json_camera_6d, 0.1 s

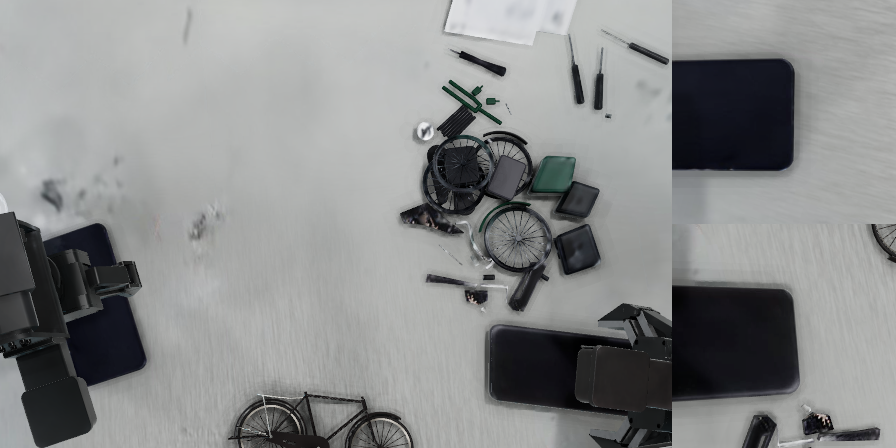R 258 151 816, -34 10 93, 12 -98 16, 97. L -253 75 828, 0 15 99, -95 31 -5, 94. Camera 878, 0 -15 -99
{"right": {"position": [0.258, 0.151, 0.816], "rotation": [-0.931, -0.170, -0.322, 0.125, -0.980, 0.155], "gripper": 0.097}, "left": {"position": [-0.253, 0.075, 0.828], "rotation": [0.319, 0.937, -0.142, -0.948, 0.314, -0.053], "gripper": 0.094}}

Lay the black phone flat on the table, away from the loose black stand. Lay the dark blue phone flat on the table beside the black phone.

{"right": {"position": [0.247, 0.149, 0.833], "rotation": [-0.932, -0.164, -0.324, 0.118, -0.981, 0.156], "gripper": 0.096}, "left": {"position": [-0.253, 0.080, 0.847], "rotation": [0.321, 0.935, -0.150, -0.947, 0.316, -0.054], "gripper": 0.093}}
